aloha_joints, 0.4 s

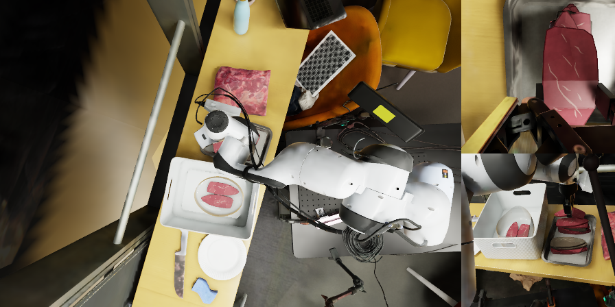R joints -11 42 -13 -92 14 133 -103, 651 -256 114, 2 1 -100, -96 28 -1, 56. Camera 603 -141 1175, 0 -3 -100, -100 2 0
[-0.187, 0.728, -0.227, -1.597, 0.241, 2.327, -1.804, 0.63]

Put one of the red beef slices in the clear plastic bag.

[-0.133, 0.517, -0.254, -1.640, 0.155, 2.150, -1.671, 0.39]
